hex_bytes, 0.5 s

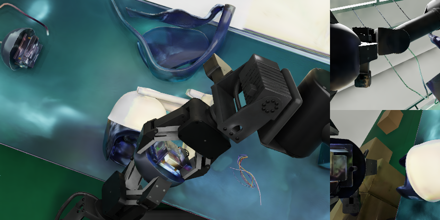R -9 693 51, -69 55 -47, 73 54 -43, 86. L -6 695 54, 66 -41 63, -16 75 65, 87. Camera 920, 0 98 19, 100 0 0

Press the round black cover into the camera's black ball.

8417F17387F183E7F60457F585161148C7916E0940
